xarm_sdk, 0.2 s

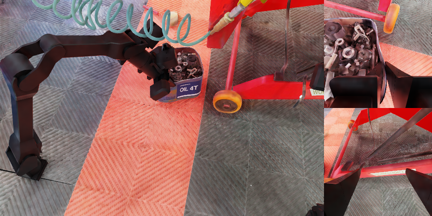R 347 -394 257, 76 1 -65, 1 -100 -1, 86. L 346 48 112, 17 -61 -77, -95 -30 2, 4. Camera -200 -50 790, 54 13 -83, 24 -97 0
right.set_servo_cartesian([347.1, -394.2, 256.6, -179.3, -49.1, 0.1])
right.set_gripper_position(849)
left.set_servo_cartesian([345.8, 48.4, 112.3, 178.2, -39.5, -71.5])
left.set_gripper_position(37)

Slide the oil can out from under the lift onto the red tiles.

right.set_servo_cartesian([347.1, -394.2, 256.8, -179.2, -49.1, 0.0])
left.set_servo_cartesian([340.4, 46.5, 119.2, 177.8, -40.6, -72.0])
left.set_gripper_position(0)
